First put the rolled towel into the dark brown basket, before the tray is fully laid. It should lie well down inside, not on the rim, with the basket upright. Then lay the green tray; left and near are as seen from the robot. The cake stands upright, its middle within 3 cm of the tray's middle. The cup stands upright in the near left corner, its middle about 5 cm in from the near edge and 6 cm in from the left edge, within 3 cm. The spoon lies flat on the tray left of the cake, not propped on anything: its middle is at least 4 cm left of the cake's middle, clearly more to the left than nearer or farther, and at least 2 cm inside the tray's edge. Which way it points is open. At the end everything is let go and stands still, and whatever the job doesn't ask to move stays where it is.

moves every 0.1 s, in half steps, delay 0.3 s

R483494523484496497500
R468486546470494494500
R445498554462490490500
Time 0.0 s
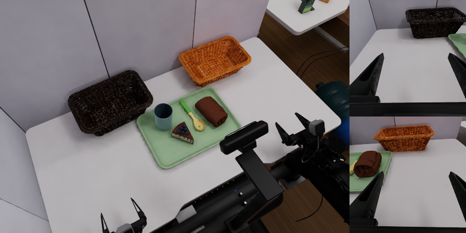C559 R599713374453497588588506547093 L453711293451498587587505549093

R432506552466490489500
R439514554468498488500
R407514525474482486500
R412516521477490485500
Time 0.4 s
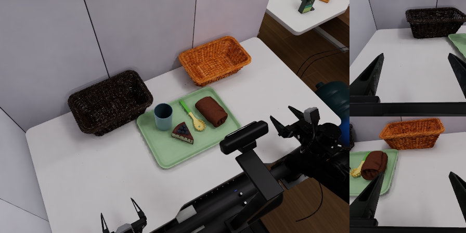C559 R593710383453511588588514545093 L453711293451498587587505549093

R412520515479488484500
R445516512487494488500
R446518509488496485500
R434514507486494484500
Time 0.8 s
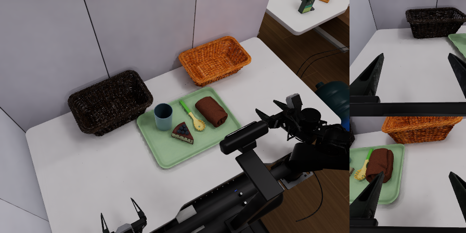C559 R577710386445526580584517552093 L453711293451498587587505549093

R418516509482492481500
R445518507488496485500
R446522505489496483500
R436522504488496479500
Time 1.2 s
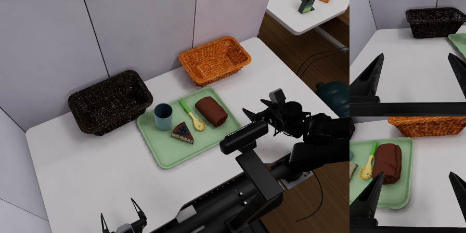C559 R566712388445537575583515554093 L453711293451498587587505549093

R426520508487496477500
R447520506491496482500
R456522503492498484500
R460518502493498486500
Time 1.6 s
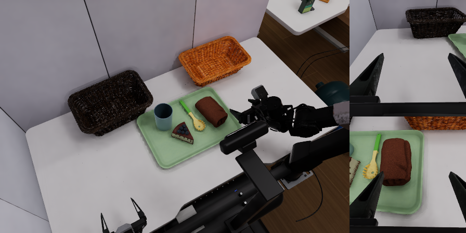C559 R555715389448548570583509555093 L453711293451498587587505549093

R460516502495496487500
R468516501496498489500
R474514499497498491500
R479510501498498494500
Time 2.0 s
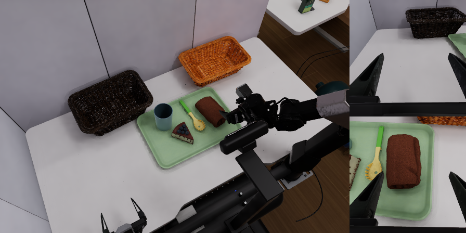C559 R548718390452556567583504556093 L453711293451498587587505549093

R481508501498500494500
R483506500498500494500
R483506500498498494500
R484506502
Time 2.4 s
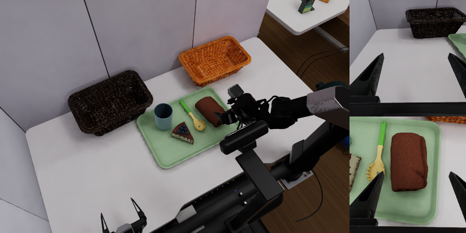C559 R544720390454560566583501556093 L453711293451498587587505549093

R489504500
R494502500
hold
hold
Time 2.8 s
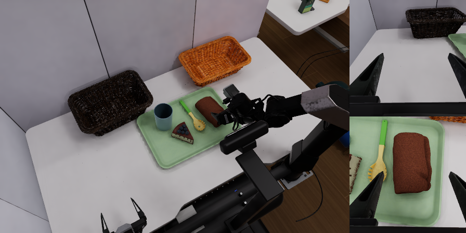C559 R542721390455562565582500557093 L453711293451498587587505549093

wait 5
R494530502
R489552506
R495568508498500494500
R498550505497500492500
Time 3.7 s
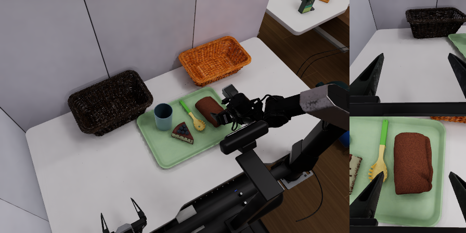C559 R540720390453559566582502557093 L453711293451498587587505549093

R500540506
R499536504
R502536506
R503534503
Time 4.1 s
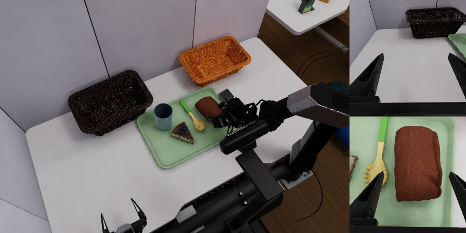C559 R538729391454561565582501557093 L453711293451498587587505549093

R503526503
R503522503
R503520503
R503520503
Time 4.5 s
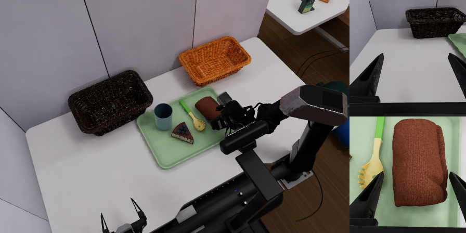C559 R538734392455561565582500557093 L453711293451498587587505549093

R503522503
R503516503
R503510501499500498460
R503504501500500500460
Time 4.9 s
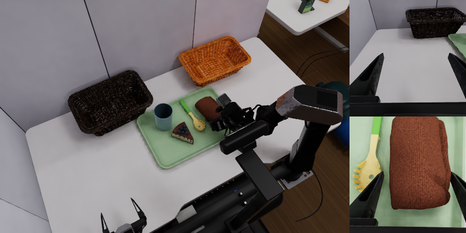C559 R538737392455561565582500557093 L453711293451498587587505549093

R503502501500500500460
R503502501499500498460
R503502501499500498460
R503502501499500498460
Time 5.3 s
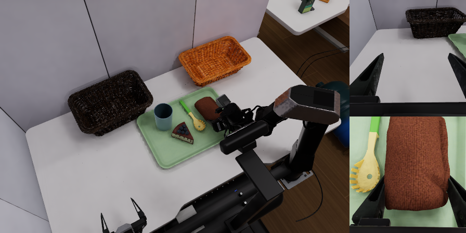C559 R538738392455561565582500557074 L453711293451498587587505549093

R503502501
hold
hold
hold
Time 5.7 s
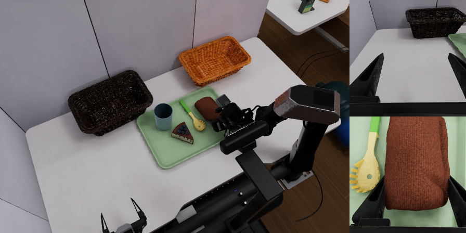C559 R538738392455561565582500557074 L453711293451498587587505549093

R495474493497492499490 L503492509493506509500
R490444484495482498490 L508484521487514517500
R486434484494482502490 L508486523486514516500
R478424480496478508490 L510484528485516518500
R475424471495470508490 L509478535483518523500
R470426460495466508490 L509476543482522526500
R467426457495466508490 L513480548482524526500
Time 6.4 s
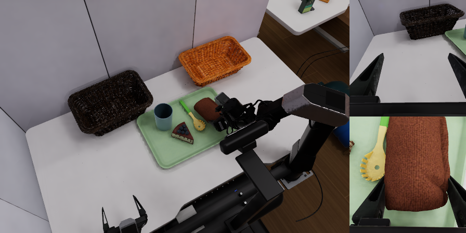C559 R537732388450568554573499568074 L454708297459499591589521540093

R463434450494468506490 L517486551484524525500
R459442445492468507490 L517486551486520526500
R466458459496478506490 L511494536489514517500
R467464461495478504490 L516496539489514517500
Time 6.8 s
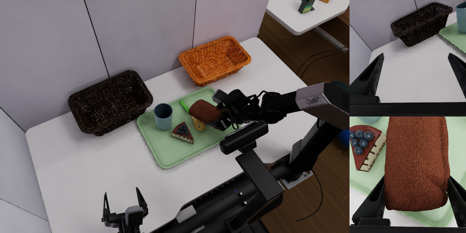C559 R532721379440571536556505583074 L456702305472501596587542525093

R458464449492470503490 L523490547492518524500
R464470460494478502490 L530494540493520515500
R461472463494478502490 L528500543490518519500
R453470453492470501490 L531494550491520527500
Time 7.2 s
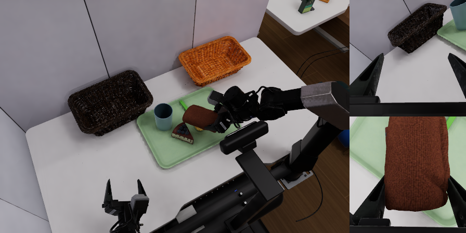C559 R526715370434572520539510592074 L460699313483502598581557513093

R458476466494478502490 L524498538494514517500
R452482473494478500490 L527506539492514518500
R441482466489470500490 L534502547492520526500
R449484478492480503490 L526506537491514516500
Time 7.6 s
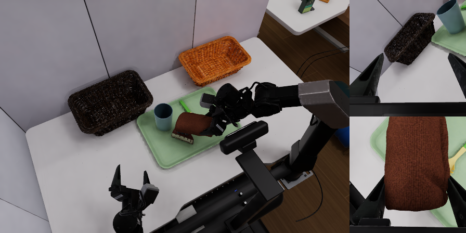C559 R520710363431573506524515596074 L464698320493505600573568502093

R446494486494482500490 L524508538491512516500
R434490483490472497490 L535504543494518525500
R438490493492480501490 L527506535494516519500
R435508502491482499490 L531512538492516518500
